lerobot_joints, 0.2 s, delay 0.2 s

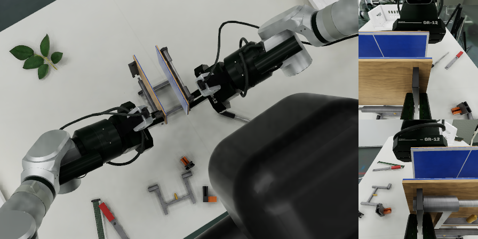R joints -71 -57 105 -85 -31 -32 -68, 308 -61 154, 10 89 -44, 99 -11 1, 5. L joints -73 49 -100 -70 7 -43 48, 321 36 155, -9 -89 -44, -100 10 -1, 5. Camera 156 80 1167, 13 -9 -99, -56 -83 0
{"right_j1.pos": -71.5, "right_j2.pos": -57.2, "right_j3.pos": 105.2, "right_j4.pos": -85.1, "right_j5.pos": -30.7, "right_j6.pos": -32.1, "right_j7.pos": -68.3, "right_grip.pos": 6, "left_j1.pos": -73.0, "left_j2.pos": 48.8, "left_j3.pos": -100.0, "left_j4.pos": -69.6, "left_j5.pos": 6.8, "left_j6.pos": -43.4, "left_j7.pos": 47.8, "left_grip.pos": 6}

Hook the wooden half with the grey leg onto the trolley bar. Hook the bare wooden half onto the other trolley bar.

{"right_j1.pos": -68.8, "right_j2.pos": -56.3, "right_j3.pos": 102.7, "right_j4.pos": -83.2, "right_j5.pos": -27.8, "right_j6.pos": -32.3, "right_j7.pos": -66.8, "right_grip.pos": 0, "left_j1.pos": -72.2, "left_j2.pos": 47.3, "left_j3.pos": -100.1, "left_j4.pos": -67.4, "left_j5.pos": 6.7, "left_j6.pos": -44.3, "left_j7.pos": 48.3, "left_grip.pos": 0}
